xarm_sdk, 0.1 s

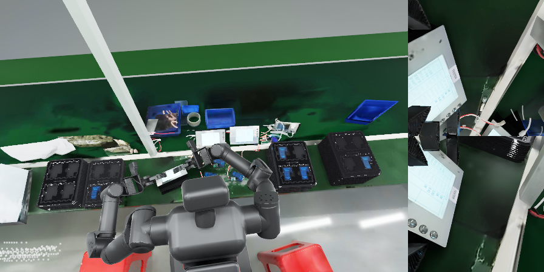R 393 134 45, -4 73 -68, 39 -62 -68, 101. L 362 235 49, 39 -62 -69, 4 -73 68, 101. Camera -118 0 1409, 48 -3 -88, -10 -100 -2
right.set_servo_cartesian([393.0, 134.3, 45.0, -135.1, -15.1, 17.9])
right.set_gripper_position(796)
left.set_servo_cartesian([361.5, 234.9, 49.4, 135.2, -14.9, 17.6])
left.set_gripper_position(798)

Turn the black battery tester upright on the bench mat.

right.set_servo_cartesian([393.0, 134.3, 46.9, -135.1, -15.1, 17.9])
right.set_gripper_position(645)
left.set_servo_cartesian([360.4, 235.0, 51.3, 135.2, -14.9, 17.5])
left.set_gripper_position(646)
